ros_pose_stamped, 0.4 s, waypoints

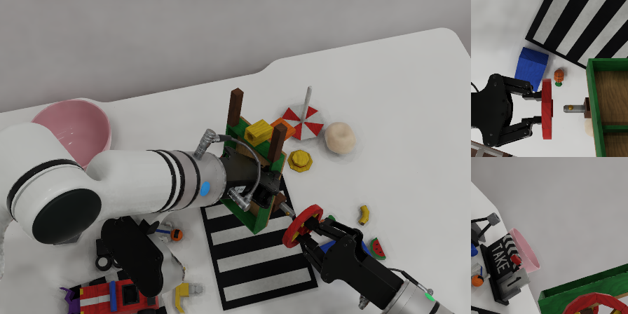R 299 -86 160, 83 56 -7, 33 -38 87, 23. L 358 -41 243, 23 -64 -73, 88 45 -12, 4. Camera 111 68 804, 45 -11 -89, -25 -97 0
right_pose: {position: {x: 0.2990, y: -0.0856, z: 0.1596}, orientation: {x: 0.496, y: 0.535, z: 0.666, w: 0.155}}
right_gripper: {position: 0.0232}
left_pose: {position: {x: 0.3585, y: -0.0406, z: 0.2429}, orientation: {x: 0.466, y: 0.806, z: -0.236, w: 0.278}}
left_gripper: {position: 0.0039}

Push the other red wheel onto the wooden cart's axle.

right_pose: {position: {x: 0.3115, y: -0.0815, z: 0.1572}, orientation: {x: 0.498, y: 0.534, z: 0.665, w: 0.156}}
right_gripper: {position: 0.0180}
left_pose: {position: {x: 0.3587, y: -0.0404, z: 0.2430}, orientation: {x: 0.466, y: 0.806, z: -0.236, w: 0.278}}
left_gripper: {position: 0.0000}
